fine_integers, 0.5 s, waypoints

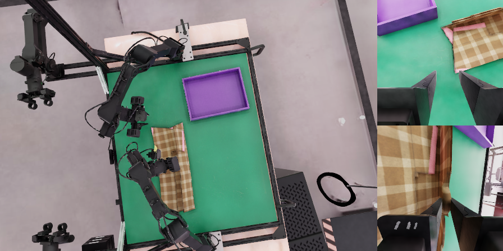R -76 -71 76, 68 17 -71, 72 1 70, 12. L -178 138 100, 52 -10 -85, -25 -97 -3, 36. Camera 5 -56 1214, 0 12 -99, 99 -15 -1
-7643,-7106,7562,17452,18884,8922,1182,-17850,13840,10025,29572,-3912,8614,3577

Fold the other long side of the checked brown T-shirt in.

-8086,-7053,6737,17473,18875,8935,0,-17836,13823,10074,29541,-4053,8661,3628
